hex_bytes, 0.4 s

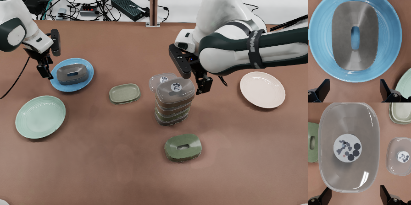R 151 634 454, -3 100 -3, -37 2 93, 88. L -448 731 592, 1 100 0, 25 0 -97, 88. Camera 802, 1 86 51, 100 -1 0

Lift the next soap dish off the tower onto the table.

84F7DE8917F9800819000800800800800800800000
